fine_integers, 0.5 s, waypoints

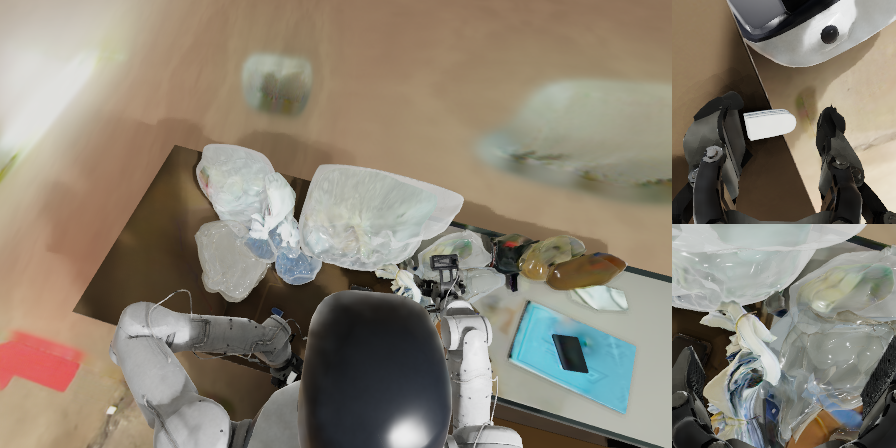R 462 -250 227, 82 11 -57, 13 -99 1, 120. L 170 156 16, -32 -19 -93, -83 52 18, 53. Camera 33 29 1273, 48 2 -88, 6 -100 2
46240,-24971,22695,-27234,-1872,-14359,12020,17008,15637,1615,13758,-23985,95,5337

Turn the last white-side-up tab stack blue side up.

46240,-24971,22695,-27234,-1872,-14359,12020,17416,15330,1682,13802,-23978,148,5274
